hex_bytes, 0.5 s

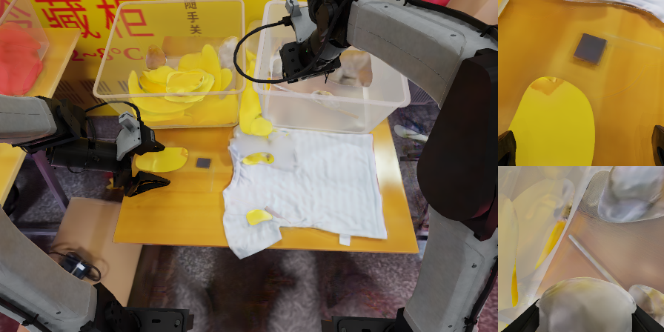R 94 446 455, -20 87 45, 94 4 33, 51. L -201 531 276, 75 63 17, 28 -6 -96, 89. Camera 551, -2 89 45, 100 2 0

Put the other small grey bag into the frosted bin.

7258C9A688347DC7E38617E980C80F7CD81E82C147
